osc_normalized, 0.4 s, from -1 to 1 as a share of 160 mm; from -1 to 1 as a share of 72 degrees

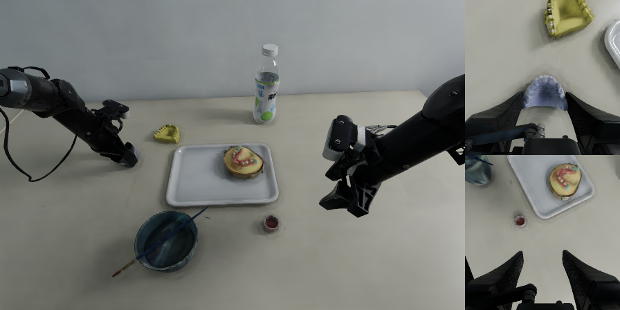R 261 -201 100, 19 40 -89, 90 -43 0, 67. L 446 271 22, 26 -18 -95, -57 -82 0, 72. Camera -7 -18 464, 71 0 -71, -2 -100 -2

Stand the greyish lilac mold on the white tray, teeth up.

[0.000, 0.000, 0.000, 0.000, 0.000, 0.000, -0.32, -0.009, 0.003, 0.070, 0.004, 0.001, -0.002, -0.16]
